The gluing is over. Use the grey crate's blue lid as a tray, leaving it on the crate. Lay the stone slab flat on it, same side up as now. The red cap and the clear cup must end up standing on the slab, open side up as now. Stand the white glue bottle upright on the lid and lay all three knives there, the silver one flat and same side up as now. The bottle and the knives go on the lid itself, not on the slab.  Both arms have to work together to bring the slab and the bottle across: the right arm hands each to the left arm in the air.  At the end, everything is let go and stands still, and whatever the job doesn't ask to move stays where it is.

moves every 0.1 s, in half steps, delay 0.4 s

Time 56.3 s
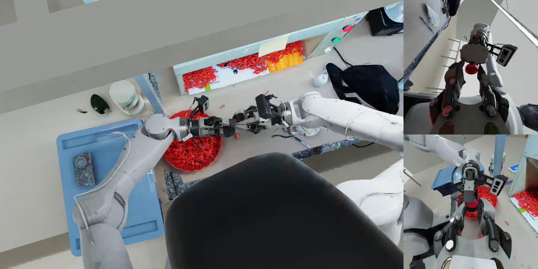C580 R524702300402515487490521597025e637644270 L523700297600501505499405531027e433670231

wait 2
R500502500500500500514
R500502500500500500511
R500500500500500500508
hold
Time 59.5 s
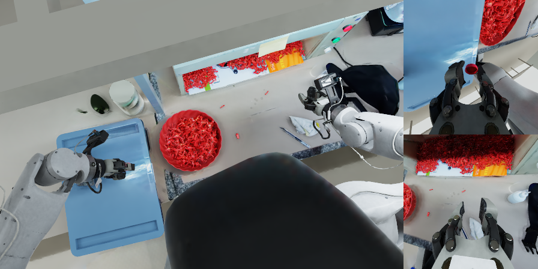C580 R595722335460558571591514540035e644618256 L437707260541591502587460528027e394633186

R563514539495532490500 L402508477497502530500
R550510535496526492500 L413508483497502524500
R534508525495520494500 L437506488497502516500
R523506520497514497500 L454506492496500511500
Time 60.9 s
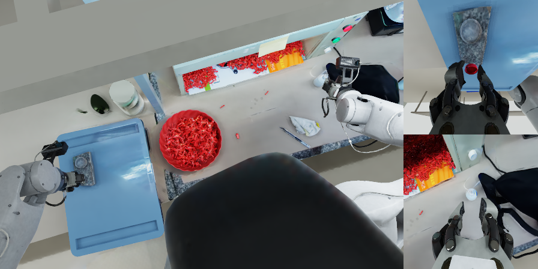C580 R625730350507568573600498491035e644627260 L399712251497600497597504525027e394629179

R498524525 L501516498
R498512512500500500465 L501508498500500500515
R498502506500500500465 L501504498500500500515
R499500502500498500477 L498502499500500500511
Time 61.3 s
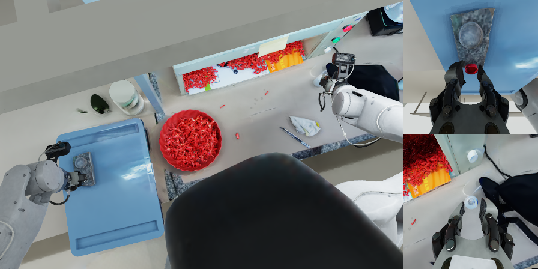C580 R626738358508568573600498491035e642635264 L399717251497600497597504525027e394630180

R499500502500498500484
R500500500500500500484
R500500500500500500484
hold
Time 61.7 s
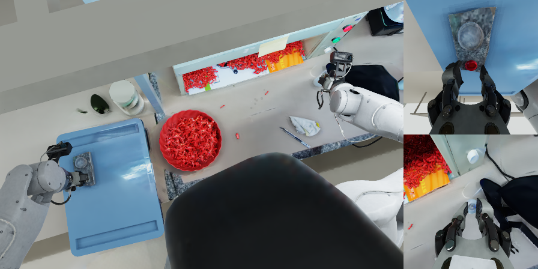C580 R626740360507568573600499491018e641638266 L399718251497600497597504525039e394630181

hold
hold
hold
hold
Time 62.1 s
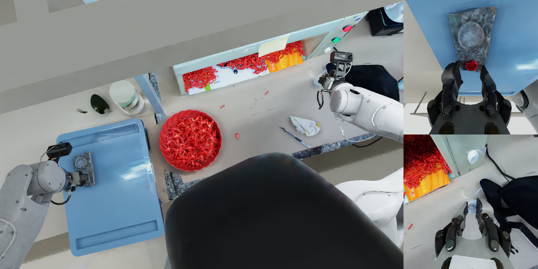C580 R626740360507568573600499492018e641638266 L399718251497600497597504525041e394630180

R498486499 L500484500
R499472497 L500466500
R487460488500490500490 L515458507504504499500
R476458476500482500490 L527458515509508497500
R455458456500468500490 L557468526518518491500
R441460441501460498490 L578476537526524489500
R424460430499452497490 L607482546532534485534
R408458427498444499490 L623486547536540480534
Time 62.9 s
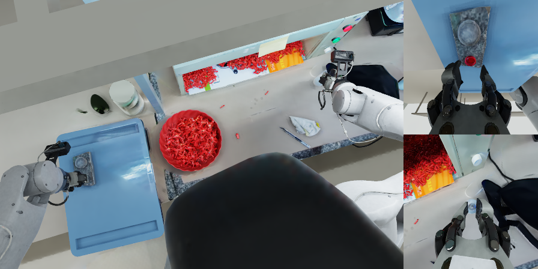C580 R623735358503568573600499496018e642633264 L400713251497600498597503523041e394629179

R399460428498442499490 L629488549536540478523
R397462434501444498490 L630492547536540478506
R391464440500446500490 L632496548536542478500
R388468444500446500490e494476506 L632500546535542475500
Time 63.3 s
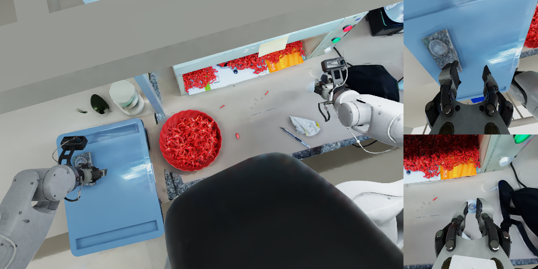C580 R608727347480568571596499528018e644623259 L416709259508598517600492503060e394628176

R385470447500448500490e494488513 L632504546535542475500
R383476444498450499490 L628506547535540475500e506558548
R378474447500452500490 L628508547535540475500e512570554
R375472452502452501490 L629508549535538475500
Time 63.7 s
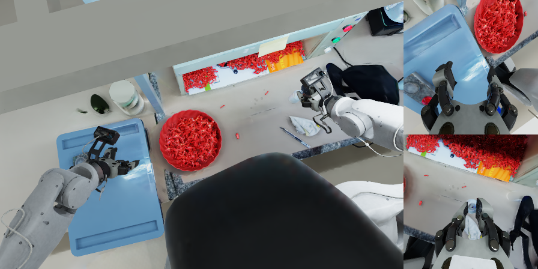C580 R585719334454568557577499564018e644617256 L441708268531587538593480470074e394631179

R372472453501456503490 L629508549535538475500
R372472455501460504490 L629508549535538475500
R374474454501466504490 L627510549535536475500
R376474454501470503490 L630510547535536475500e568588578
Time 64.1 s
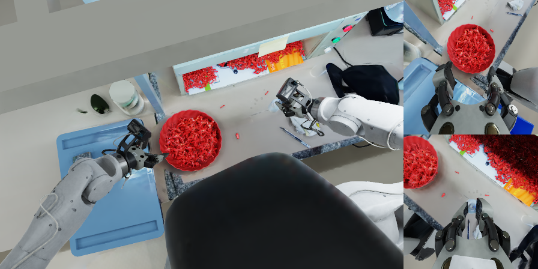C580 R562715322438569537550498587017e643618259 L465710278557568545575478438074e396642189

R394474458501480503490 L615510542531530481500e573582569
R409474463501488504490 L600506542527522481500
R438482472499494504490 L571502533519516487500
R454486479 L552502523513512492500
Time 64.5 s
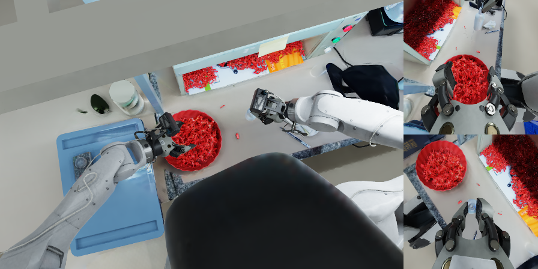C580 R538711312431570519525499597017e642630264 L490713288580544541551487415074e404655205

R478492491 L523500514508504496500
R490494497 L509500505
hold
hold
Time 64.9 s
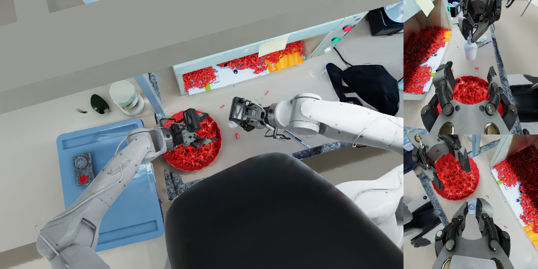C580 R523707306429569513518499598017e639642268 L507715296590528534536497407074e415667216

hold
hold
L513504504
L527508508
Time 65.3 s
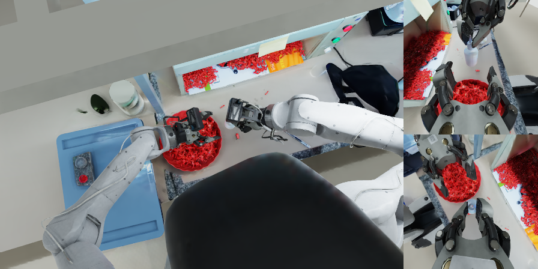C580 R521707305428569513517499598017e638643269 L509715297590527534535499406074e418668218

L549514511
L564520516
L560518515
L548516513
L531512510
L523508505
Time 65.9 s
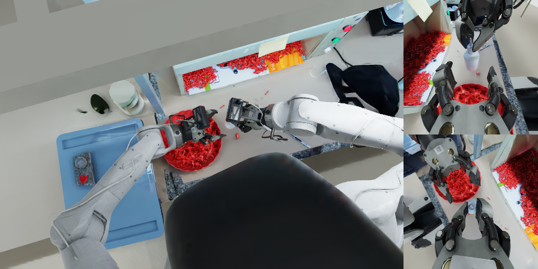C580 R521706305428569513517499598017e638643269 L515717299590526534536499407074e422670221

L511506504499500502460
L504504501499500502460
L499502502500500500460
L500500500500502500460
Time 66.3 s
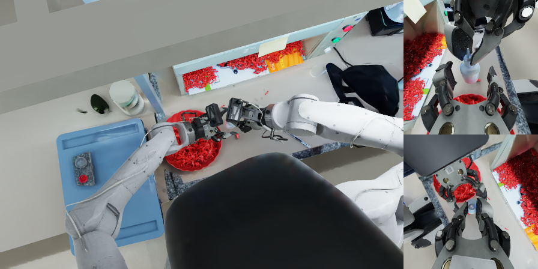C580 R521706305428569513517499598017e638643269 L524719301590526534535499406074e428672225

L501500498500502500460
L501502498500502500460
L501502498500500500460
hold
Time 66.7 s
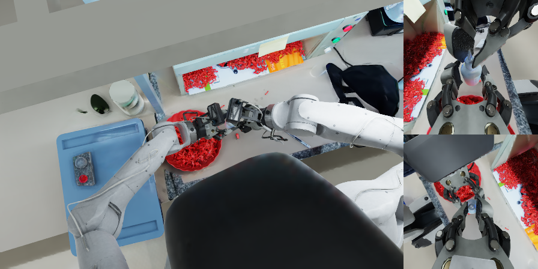C580 R521706305429569513517499598017e638643269 L525720302590527534536499407044e429673226

hold
hold
hold
R500500500502500501519
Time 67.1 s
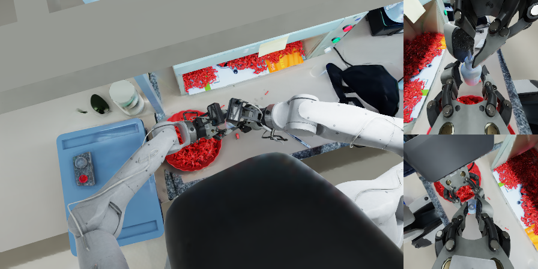C580 R521706305429569513517499598017e638643269 L525720302590526534535499406044e429673226

R500500500502500501519
R508492496500500500516
R515486492 L499498504
R526478491 L487496496
R532472491 L475496488
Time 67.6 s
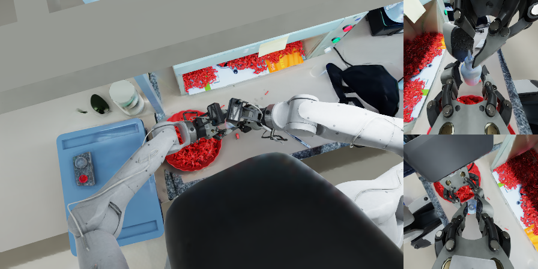C580 R521706305428568514518499598025e638643269 L525720301590527534535499406044e429672226

R536486492499498497500 L452498472500496500490
R535502494497498495500 L437496461
R544522495494500494500 L414496448500494500490
R550538493492502493500 L400494439500492500490
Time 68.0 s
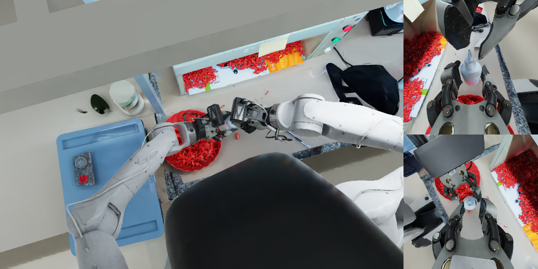C580 R525703304428568514518499598035e640638267 L524720300590527534535499406044e427672224

R568550490490504491487 L390494432500492500490e435478400
R578556485491506489487 L386494428500492500490e443472396
R591560485492508487491 L384492428501490498490
R595560480492510485500 L385492426500490500490
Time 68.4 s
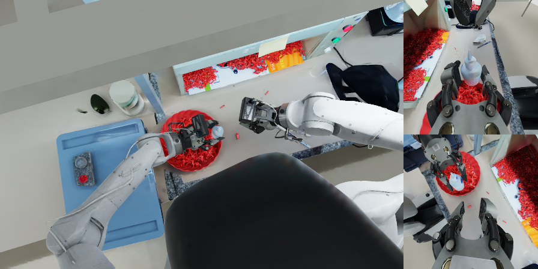C580 R531703304429570512517501599035e642630264 L510720291589527536538499407044e417669214

R597558478492512485500 L387492426500490500490
R595556478492514485500 L387490426500488500490
R599554479492516485500 L387488425499484502490
R598554476494516486500 L386486424499482502490
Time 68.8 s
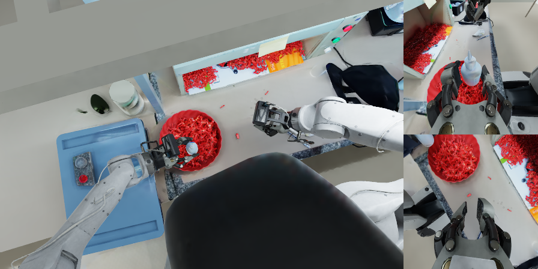C580 R546713302434575511521504598023e643622260 L488718276587527541543499410044e405662194

R598554476494516486500 L387484426500474500490e491422415
R596552474494516486500e491474508 L384486428500466500490e498418422
R598550474496516486500e491480510 L386492424498460499490
R599552471494518486500 L385498426497456501490
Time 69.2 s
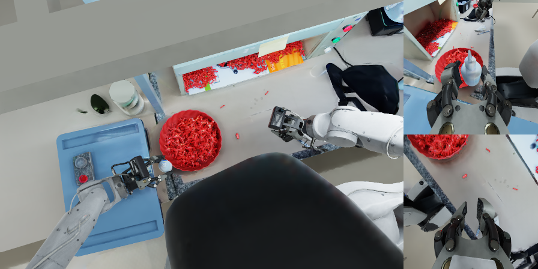C580 R564724299442580514532506595023e643614258 L466716261583526549551499414044e399649177

R593552473494518486500 L386504424496456501490
R586548475496518486500 L386506424496456499490
R570542478499516491500 L381512425497458501490
R559536479498514493500 L381514425497460501490
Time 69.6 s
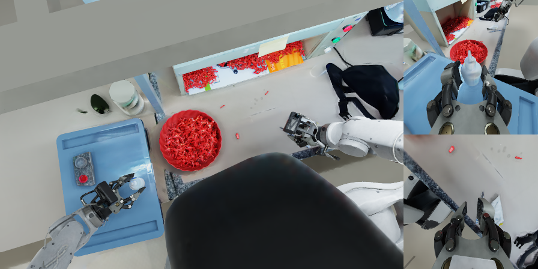C580 R582733296452585519543504590023e642610259 L443713247568525569571500429044e398633164

R543528484497510495500 L391514434497464501490
R530522486499506496500 L400514439497468501490
R513512492 L423510453497474501490
R505506491 L440510464497480501490
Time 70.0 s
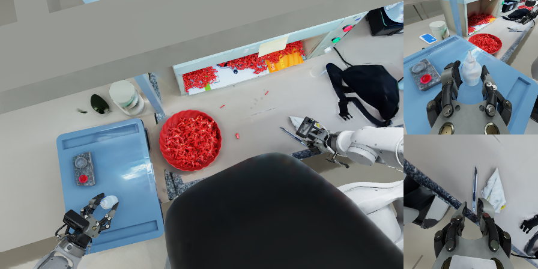C580 R598742293461589524553501585023e642611259 L422713233545525586589499454044e399622159

R500502494 L464520480500490500490
R500502494 L480534490
R500502494 L495530496
R500502494 L499520497
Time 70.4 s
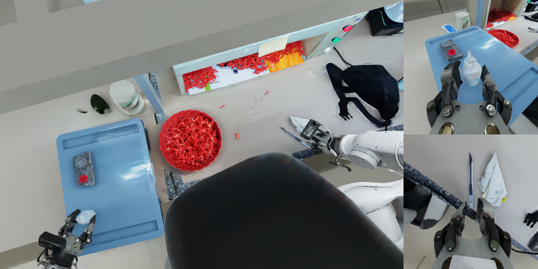C580 R603745292464590525557499582023e642613260 L405715222526526593596499474044e399621159

R499500496 L500512500
L500510500
L498508499
L498508499
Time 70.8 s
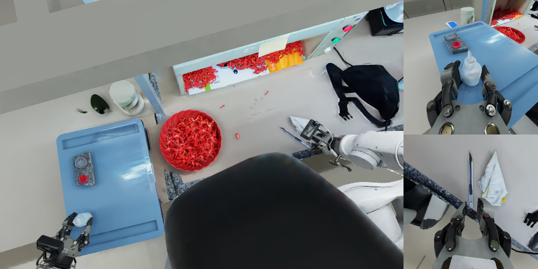C580 R603745292464590525557499582023e642613260 L402720220523527594597499477044e399625159

L498504499
L500502500
hold
hold
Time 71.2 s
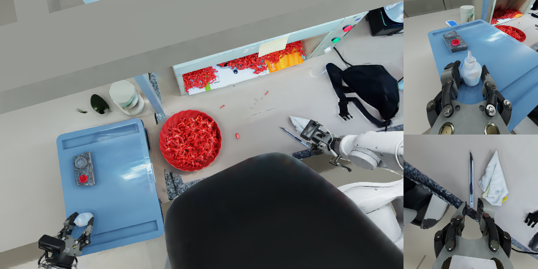C580 R603746291464590525557500582023e642613260 L402722220523526594597499477044e399627159

R494516505 L500502500499498502532
R489530507 L500500500499498502532
R484548512 L500500500500500500528
R479556514 L498498499500500500510
R481542513 L492494485
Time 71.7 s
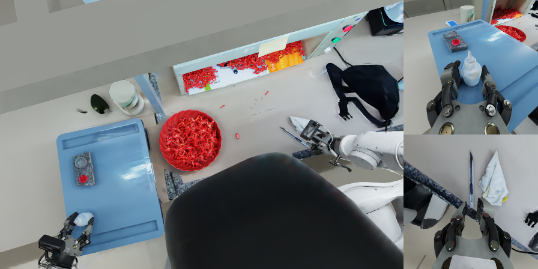C580 R603746291464590525557500582023e642614260 L402722220523526594597499477045e399627159

R487524508 L491488470
R496512507 L481476440
R496510505 L475462419
R498508506 L475450414
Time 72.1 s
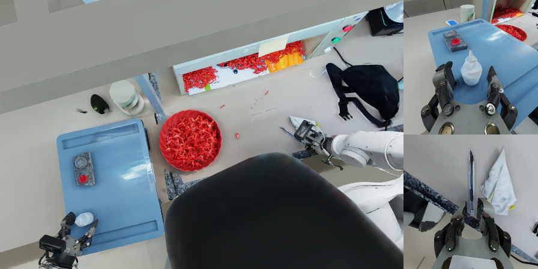C580 R600754293464590525557500582023e643622261 L402722220522526594597499477074e399627159

R498506506 L477442419
R498504506 L483452440
R498502506 L489468457
R501502504500502500478 L493482481
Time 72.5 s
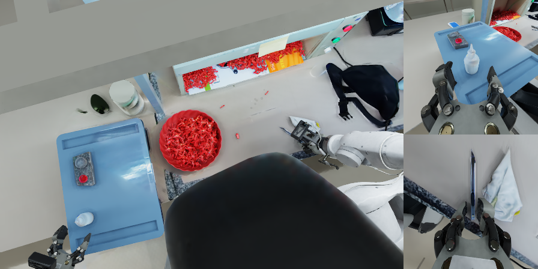C580 R599757294464590525557500582023e643626262 L398716208522526594597499477074e399622158

R501502503500502500479 L492490498
R500502500500500500489 L497496503
R500502500500500500491
R500500500500500500491
